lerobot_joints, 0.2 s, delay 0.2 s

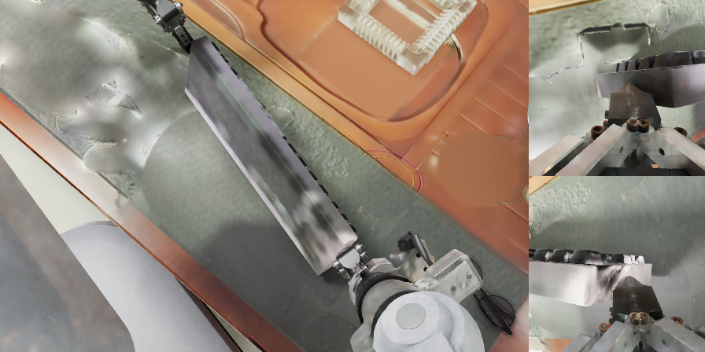R joints 17 24 -94 116 129 -12 22, 327 -142 107, 16 44 -88, 2 -90 -44, 0. L joints -4 -18 72 -105 -113 35 -10, 355 229 113, 12 -45 -88, -11 -89 44, 0. Camera 144 -201 969, 19 24 -95, 78 -63 0
{"right_j1.pos": 16.8, "right_j2.pos": 24.0, "right_j3.pos": -93.7, "right_j4.pos": 115.8, "right_j5.pos": 128.7, "right_j6.pos": -12.3, "right_j7.pos": 21.9, "right_grip.pos": 0, "left_j1.pos": -3.9, "left_j2.pos": -17.8, "left_j3.pos": 72.4, "left_j4.pos": -104.9, "left_j5.pos": -113.1, "left_j6.pos": 34.7, "left_j7.pos": -9.9, "left_grip.pos": 0}

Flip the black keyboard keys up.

{"right_j1.pos": 17.1, "right_j2.pos": 24.3, "right_j3.pos": -93.1, "right_j4.pos": 116.6, "right_j5.pos": 129.2, "right_j6.pos": -12.6, "right_j7.pos": 20.9, "right_grip.pos": 0, "left_j1.pos": -4.0, "left_j2.pos": -18.1, "left_j3.pos": 72.1, "left_j4.pos": -106.2, "left_j5.pos": -113.7, "left_j6.pos": 34.6, "left_j7.pos": -9.2, "left_grip.pos": 0}
